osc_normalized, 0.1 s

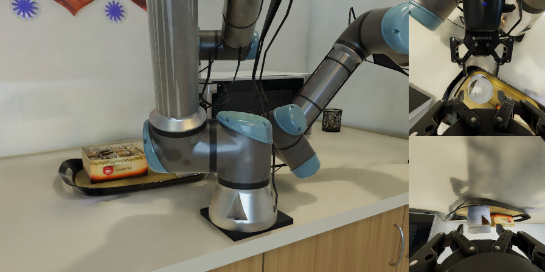R 279 356 86, 83 37 -42, -41 91 0, 87. L 320 373 119, 0 0 -100, -41 91 0, 87. Camera -603 833 372, 85 -47 -23, -49 -87 0

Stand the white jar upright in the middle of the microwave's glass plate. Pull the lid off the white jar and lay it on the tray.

[0.023, 0.012, -0.011, 0.000, 0.000, 0.000, -1.00, -0.002, -0.001, -0.011, 0.000, 0.000, 0.000, -0.99]
